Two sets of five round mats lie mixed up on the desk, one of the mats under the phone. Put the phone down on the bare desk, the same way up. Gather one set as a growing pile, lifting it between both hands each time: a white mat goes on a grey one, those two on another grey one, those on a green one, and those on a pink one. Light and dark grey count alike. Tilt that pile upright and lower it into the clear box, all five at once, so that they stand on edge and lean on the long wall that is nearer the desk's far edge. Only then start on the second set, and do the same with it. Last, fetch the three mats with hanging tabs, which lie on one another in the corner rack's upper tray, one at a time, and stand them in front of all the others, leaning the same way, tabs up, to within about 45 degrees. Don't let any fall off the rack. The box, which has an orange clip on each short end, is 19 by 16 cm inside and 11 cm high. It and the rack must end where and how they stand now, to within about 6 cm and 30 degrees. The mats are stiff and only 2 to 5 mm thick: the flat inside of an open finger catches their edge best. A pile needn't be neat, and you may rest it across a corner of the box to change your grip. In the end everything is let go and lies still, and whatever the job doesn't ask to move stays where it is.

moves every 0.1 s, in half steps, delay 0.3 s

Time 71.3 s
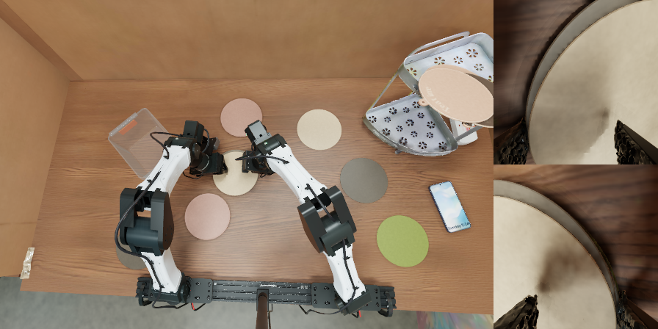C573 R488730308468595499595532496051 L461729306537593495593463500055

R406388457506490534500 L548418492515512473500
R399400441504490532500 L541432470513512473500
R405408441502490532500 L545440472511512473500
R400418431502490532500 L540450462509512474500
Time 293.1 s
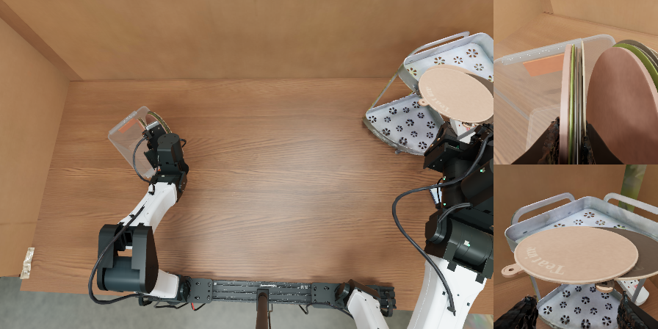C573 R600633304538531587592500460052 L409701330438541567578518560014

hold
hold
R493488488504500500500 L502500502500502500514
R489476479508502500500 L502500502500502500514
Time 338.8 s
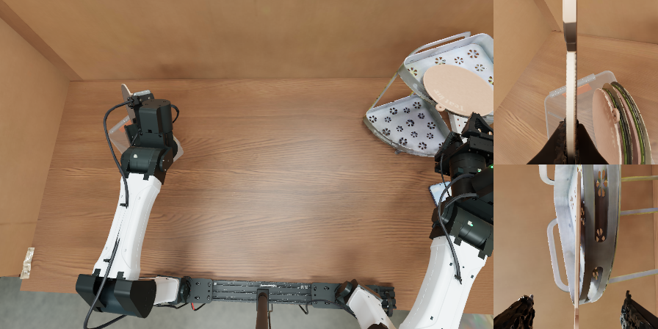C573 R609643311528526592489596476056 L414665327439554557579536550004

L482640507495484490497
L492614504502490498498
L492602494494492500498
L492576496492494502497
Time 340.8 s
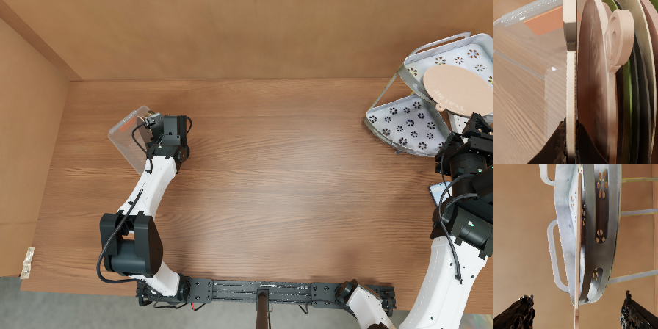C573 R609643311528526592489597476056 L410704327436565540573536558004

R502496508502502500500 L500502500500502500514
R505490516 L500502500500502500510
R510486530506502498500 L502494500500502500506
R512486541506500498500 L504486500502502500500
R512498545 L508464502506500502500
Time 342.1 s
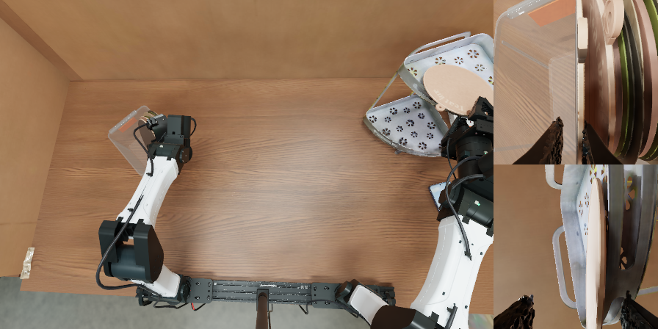C573 R613642320528524593490597478056 L416696322438568539575537555014

R494530506496502504500 L508422498518496503500
R494530506496502504500 L502436506518496503500
R494530506494502504500 L498450508516496503500
R494526504494502502500 L498460508512498503500
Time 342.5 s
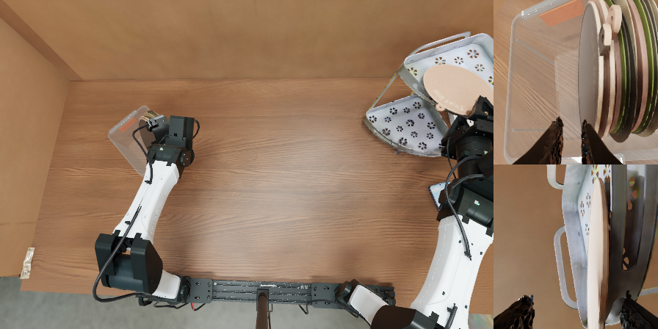C573 R613642320528523593490597479056 L418693319438568539575537556014

R498518504 L498466506510498505500
R500512502 L498472506508498506500
R500506500 L498478506508498506500
L498484504506500506500
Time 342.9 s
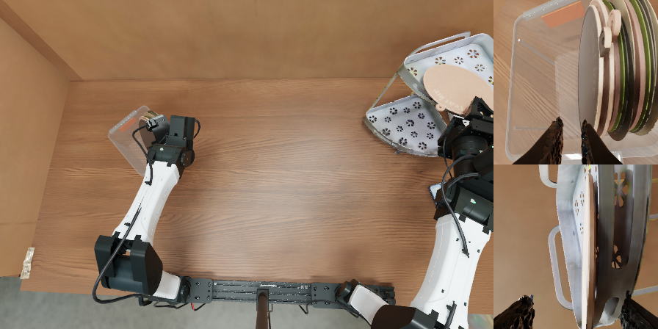C573 R613645321528525592489597477056 L418693319438568539574536556014

L498486504504500506500
R498498500500498500460 L498488502504500506500
R498498500500498500460 L498488500502500506500
R498498500502498500464 L498488500502500506500
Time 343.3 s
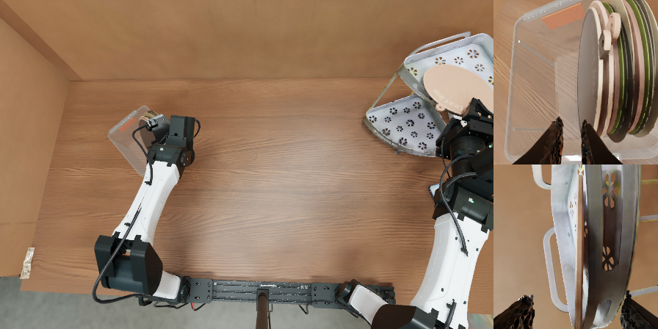C573 R613646321529526592489596476056 L418692320438567539574535557014

R498498500502498500483 L498488500502500506500
L498488500502500506500
L498490500
L498490500
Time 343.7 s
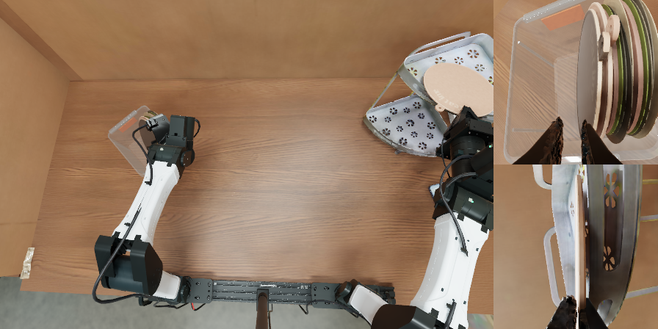C573 R613646321529526592489597477004 L418692320437567540574536557014

L498492500
L498494500
L500496500
hold
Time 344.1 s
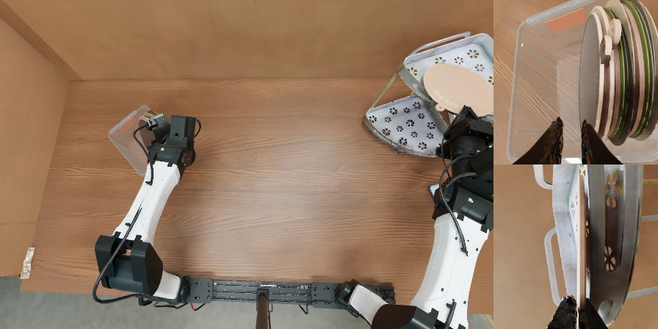C573 R613646321529525592489597477004 L418692320436566540573536558014

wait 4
L500496500
L500496500
L500496500
hold
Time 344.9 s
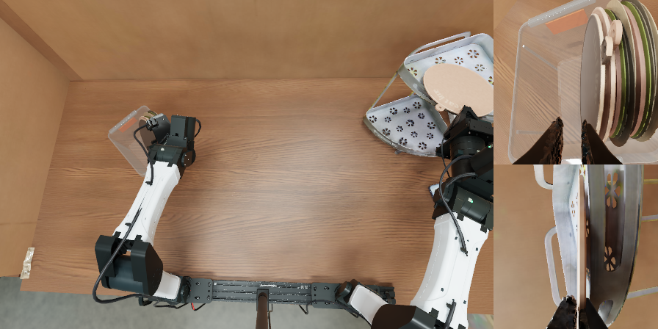C573 R613646321529525592489597477004 L417691320436565540573537557014

hold
R498490498502500500498 L506476500506504498500
R498480496506500498498 L510456499508510496500
R493452490516500493498 L533456510506532496500
R489422483526500491498 L555470521500554496500
R479410449528500491498 L573492522490572501500
R472402417528502491498 L583504520484582507500
R451416406524500493498 L587502518487586513510
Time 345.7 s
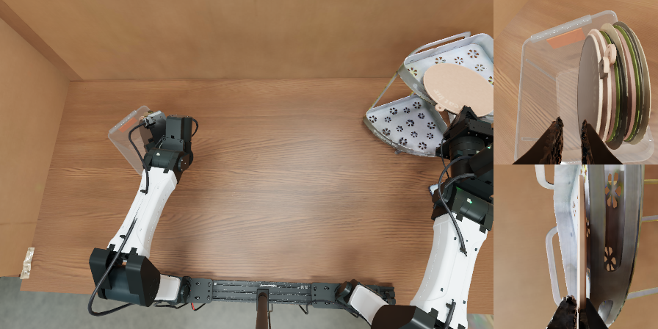C573 R612645321529523593490597479004 L420683322441562552579531552014

R441430413520498495497 L589496515491588516510
R419458450516486497497 L589488509497588522517
R403478483514476497497 L590486507501586526512
R388494504512470497497 L590484501506584530517
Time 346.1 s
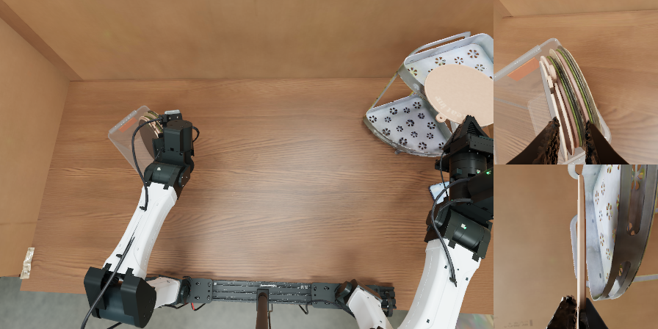C573 R603635306527512596495599489004 L433680325465559573592537514026

R380498506512468497497 L590482497510584534512
R382496498512470497497 L588478489514580537517
R384492494512470499497 L587474485518578539512
R388492494512470499497 L587472480522576541516
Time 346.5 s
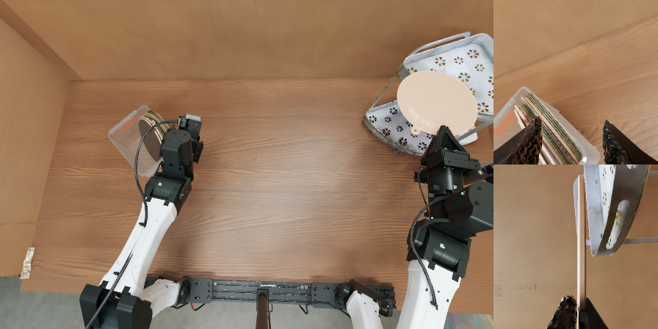C573 R585639307510510599497599490004 L444675326487548587585551484048

R388494496514470499497 L585472476526574543511
R390500500512470499497 L584474468530570545514
R392508502508472502497 L582474464534568546509
R398514505506474502497 L580474458537564548509
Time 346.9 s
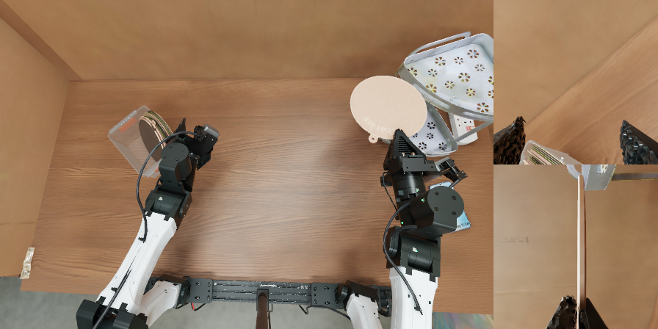C573 R564644307490507599499600493004 L455668323510533594564570468069

R400520509504476502497 L578474454541562548505
R400520511504476502497 L575476446545558550500
R398520511504476502497 L571480442547556550500
R398514507506478502497 L567486438547550550500
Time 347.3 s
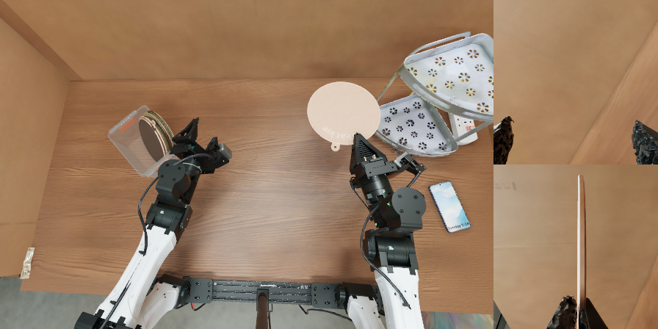C573 R545649307470506595501600494004 L465661317531516594537589473080

R398512505506480504497 L565488437549548548500
R398512503506480504497 L553502449538540538500
R398514505506482504497 L544516464526532531500
R398506503506482504497 L533534482509522522500
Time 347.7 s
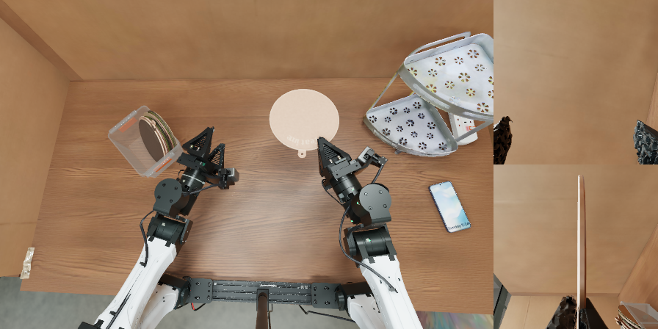C573 R525655306453504588501600496004 L472656309548499588512599494080

R398500503506482504497 L526540495499516514500
R412488503508486506497 L520534501494512508500
R422476506512490507497 L516530503492510504500
R450468509512496507497 L514524501494508502500
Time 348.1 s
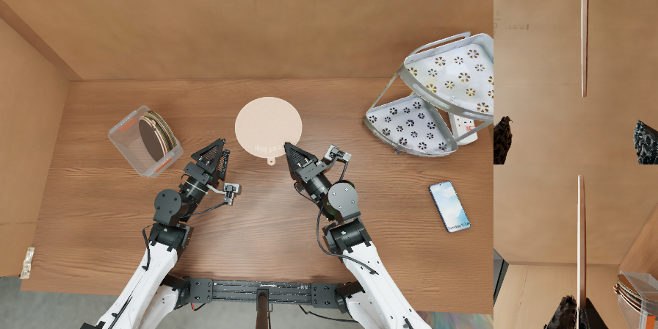C573 R506660304439504579502600496004 L475658306555497583501600502080

R471468512508500506497 L514524501494508502500
R491472512506506506497 L514524501492508502500
R497476512506506504497 L514524501492508502500
R499476512506506504497 L512518501494506500500
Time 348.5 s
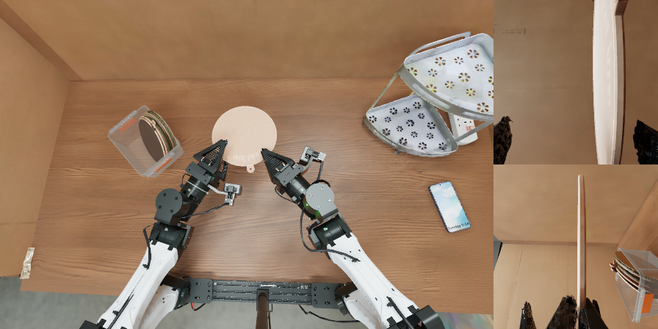C573 R498664303434504575502600496004 L476658306556498583500600502080

R499476512506506504497 L508510500496506500500
R499476512506506504497 L504506500
R499476512506506504497
R499476512506506504497
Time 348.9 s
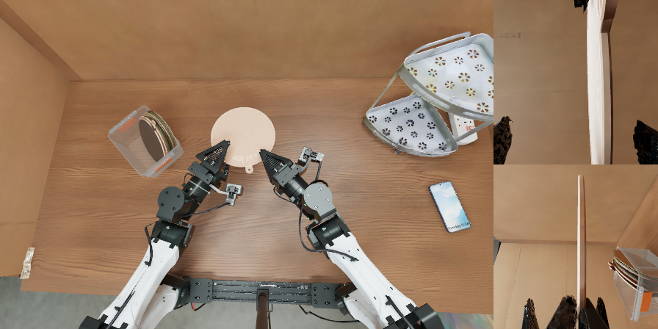C573 R498664303434504575502600496004 L477661306558501582500600500080

R499476512506506504497
R499476510506506504497 L496500502
R499474510506504504497
R498476508506502504497
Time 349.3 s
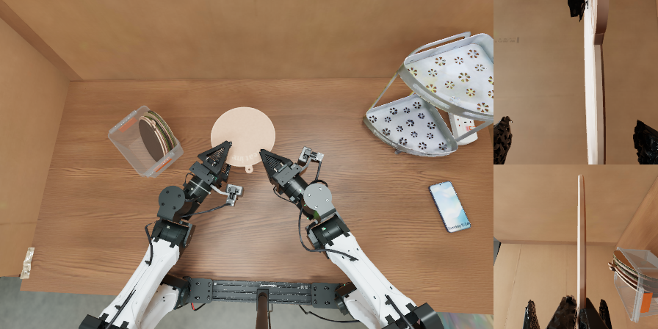C573 R497664303435504576502600496004 L478661306559501581499600499080

R500482504
R500492502
hold
hold
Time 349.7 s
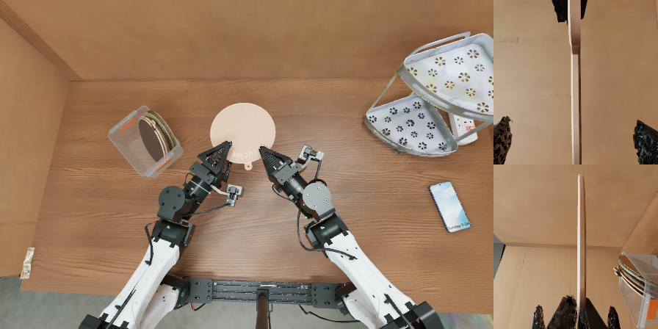C573 R497661305436501577500600499004 L478661306559501581499600499080

hold
hold
hold
L500498500500498500460
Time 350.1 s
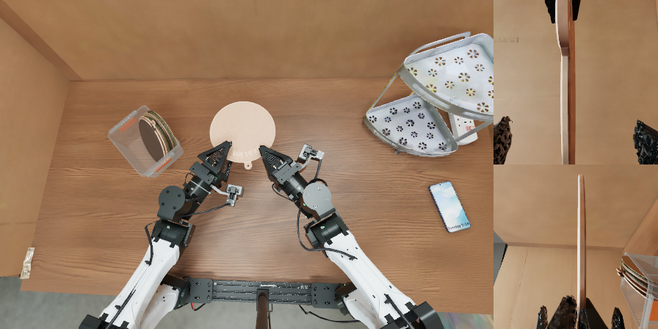C573 R497660305436500577500600500004 L478661306559501581499600499080

L500498500500498500460
L498496502500498500460
L498496502502498500460
L498494500502500500472
hold
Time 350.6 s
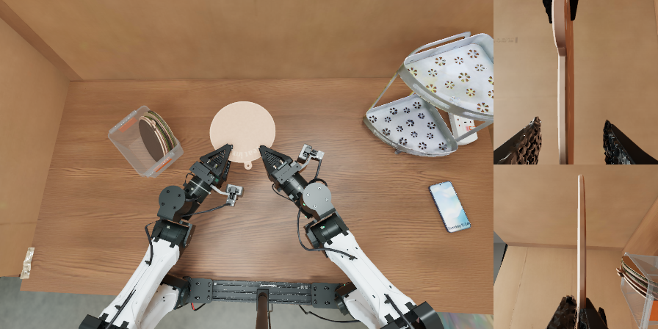C573 R497660305436500577500600500004 L478662306559502581499600499029

hold
hold
hold
hold
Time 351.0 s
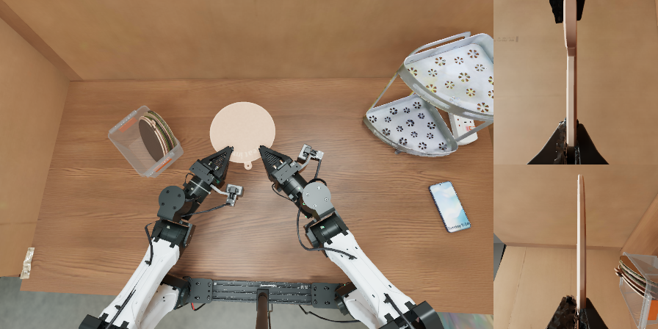C573 R497661305436501577500600499011 L478662306559502581500600498004

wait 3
R500498498500500502540
R500498498500500502540
R500502498498500500526 L500492500
R502508498 L500490500
R502508498 L502490500
R502508498 L500492500
R500506498 L500492500
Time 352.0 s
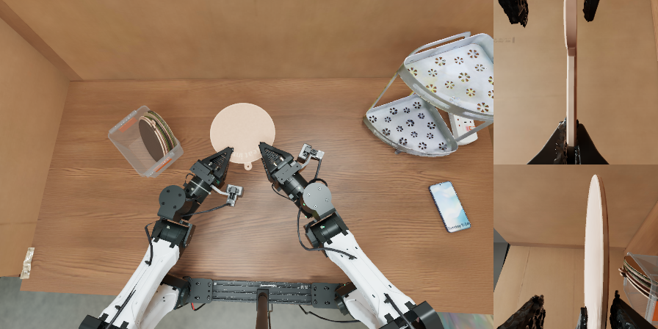C573 R497660305436499577499600500044 L478662306559503581498600498004

R500504498 L500494500
R515494481502500500500
R526484465
R543488442 L500478500502498496497
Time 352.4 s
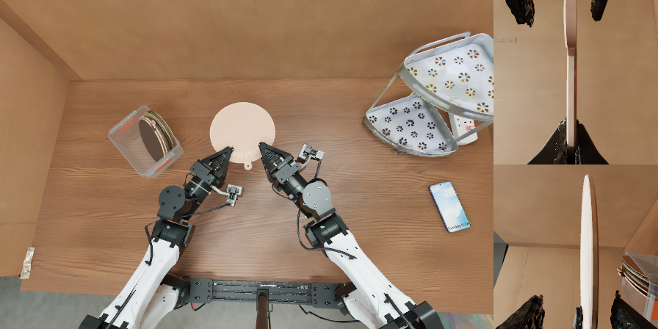C573 R497660305436500577500600499044 L478662306559502581498600499004

R555504431500500500500 L498458500504498496497
R569516434 L487438515497490490497
R573526440 L477418527491484482497
R569532446496498496500 L466432544481474475497
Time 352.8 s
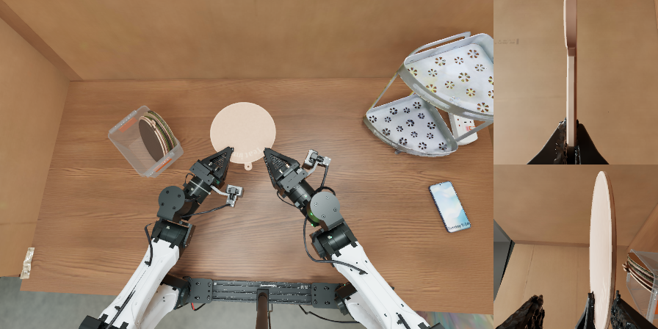C573 R503655297437497577498600502044 L478661305560502580499600499004

R561532447496494496500 L459458554472468471497
R542528460496492496500 L447480559466462470497
R524528469496492498500 L441490563464460466497
R503538488492492496500 L437492559464456464497
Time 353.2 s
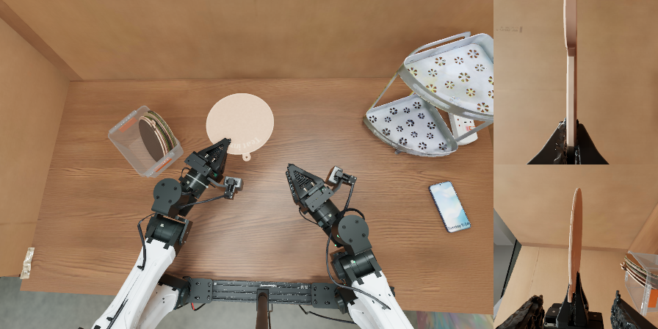C573 R516655288439497579498600503044 L476651310554504584507599490004

R496546500488494497500 L435490555468454464497
R496544506488496497500 L433492552470452463497
R498542506490498497500 L430494550472450463497
R500538504490498497500 L426498546474450463497
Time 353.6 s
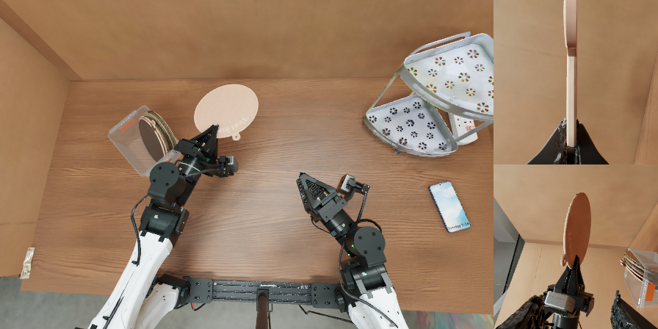C573 R519655284437496577498600504044 L467651318536517592527592473004

R500536504492498496500 L426498542476448463497
R500536504492498496500 L424498536478446463497
R502536504492500496500 L424500534482446463497
R500528504494500498500 L421500530484444465497
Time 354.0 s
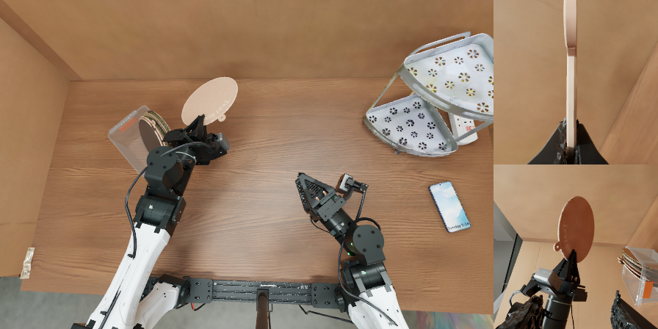C573 R519656285436497577498600503044 L458651324518527595548582468004

R500512502 L419502526486442465497
R500506502 L419502520488440467497
L419500516490440468497
L417500512494438468497
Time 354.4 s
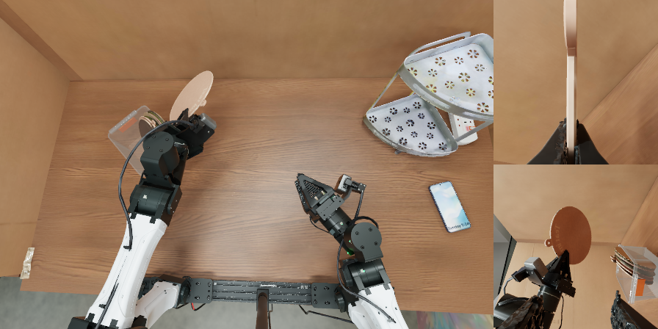C573 R519660285436500577499600499044 L449652328501535594565571473004

L416500510496436470497
L414502504499436472497
L414502500501434474497
L414500494505434478497
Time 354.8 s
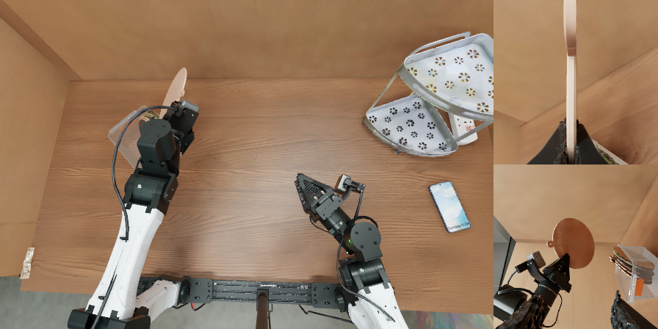C573 R519660285436500577499600499044 L437653329478544587582557492004

L415500492507432480497
L415502486509432482497
L415504484511432483497
L415524476511432489497
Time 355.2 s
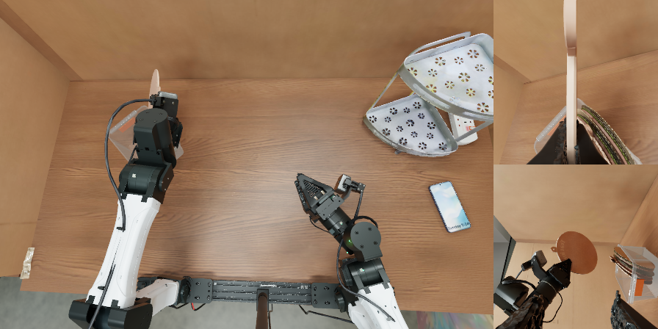C573 R519660285436500577499600499044 L427654328461548579587548513004

L416542472510432491497
L431576478499442490497
L445606487491452488497
L460628496481462483497
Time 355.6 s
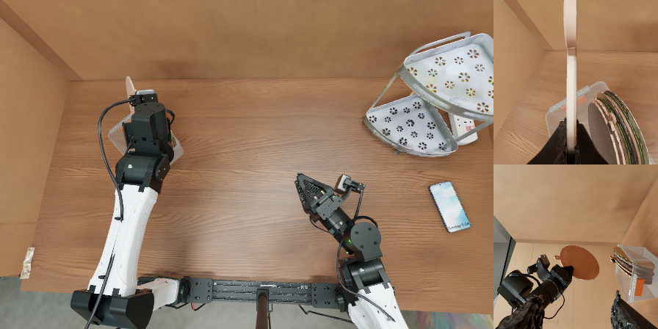C573 R519660285436500577499600499044 L415658325441550564581540544004

L468644496471468481497
L476656495475478485497
L488654499489486491497
L496632492494492496497
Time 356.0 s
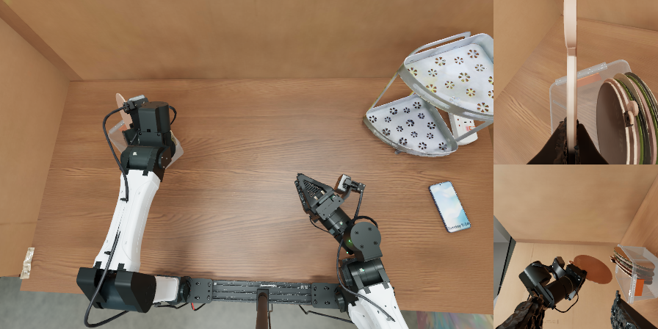C573 R519660285436500577499600499044 L410674324436560548576539553004

L499624482486494501497
L499598484486496501497
L499578486488496503497
L499564486488498503497
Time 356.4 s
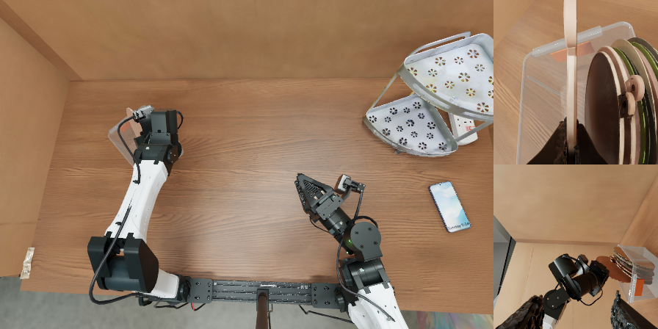C573 R519660285436500577499600499044 L409694326437563544575535556004

L497560484488498503497
L497554482488498505497
L497550480488498505497
L497546480486498503497
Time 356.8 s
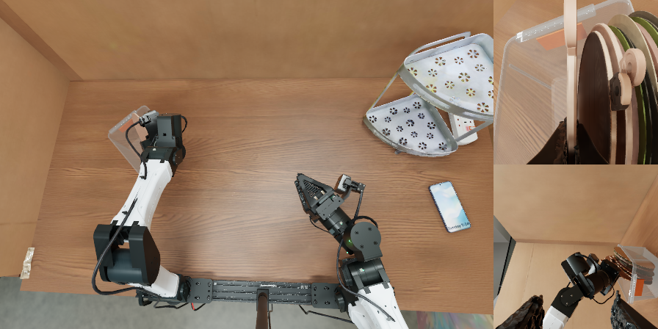C573 R519660285436500577499600499044 L409699327437563544575535557004

L497544480486498503497
L499540482486498503497
L499540482486498503497
L499538482486498503497
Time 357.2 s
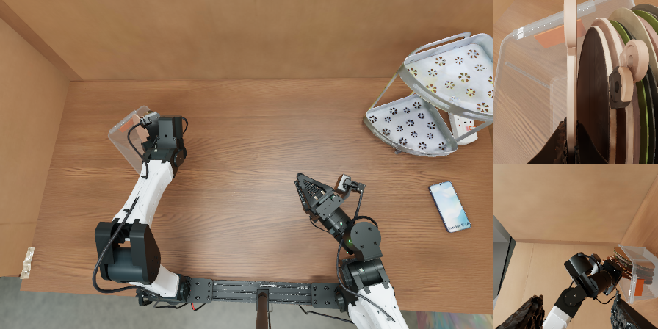C573 R519660285436500577499600499044 L409700327436563544574535557004

L499538482488498503497
L499530484490500503497
L499518488494500502497
L500506496
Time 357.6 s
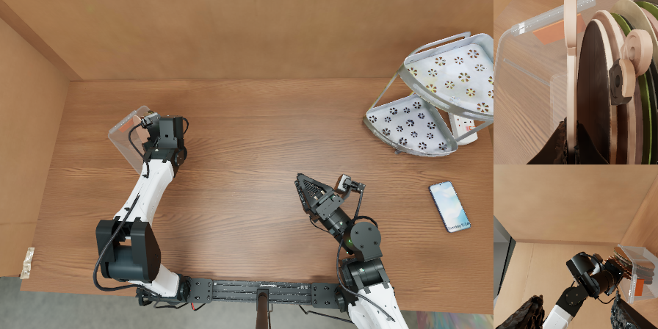C573 R519660285436500577499600499044 L409703326436564542574537557004

hold
hold
hold
hold
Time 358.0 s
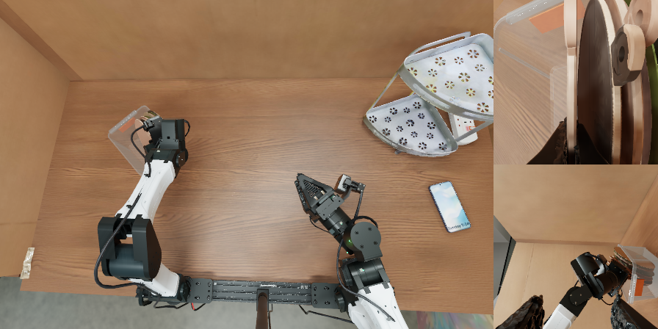C573 R519660285436500577499600499044 L409705325435565541574538556004

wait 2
L498502498498500500514
L498502498498500500510
L500502498498500500506
hold
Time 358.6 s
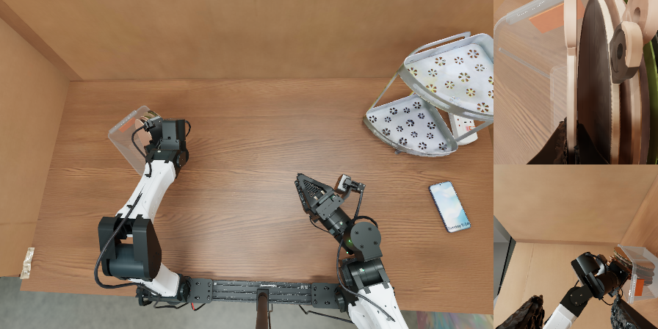C573 R519660285436500577499600499044 L409705325435564541573538556006

hold
hold
hold
hold
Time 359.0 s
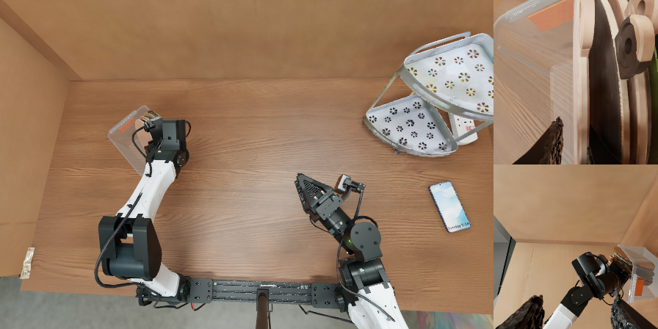C573 R519660285436500577499600499044 L409705325435565540573539556014

hold
L500488504
L502480504504500500500
L509454510510500499500
L513430513516500499500
L526402507520500497500
